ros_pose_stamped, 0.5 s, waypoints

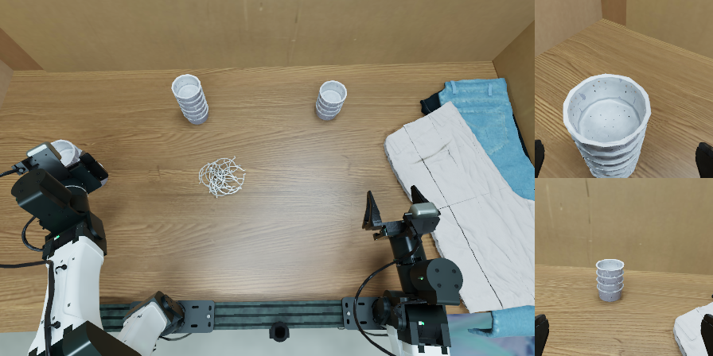R 243 -239 213, 100 9 -2, 9 -99 3, 91. L 324 468 194, 75 51 -42, 56 -83 0, 91. Camera 75 32 801, 33 -2 -94, -2 -100 1
right_pose: {position: {x: 0.2431, y: -0.2395, z: 0.2130}, orientation: {x: -0.712, y: -0.045, z: -0.701, w: 0.022}}
right_gripper: {position: 0.0912}
left_pose: {position: {x: 0.3239, y: 0.4679, z: 0.1942}, orientation: {x: -0.807, y: -0.245, z: -0.513, w: 0.157}}
left_gripper: {position: 0.0912}

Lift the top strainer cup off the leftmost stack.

left_pose: {position: {x: 0.3266, y: 0.4742, z: 0.2081}, orientation: {x: -0.796, y: -0.248, z: -0.527, w: 0.165}}
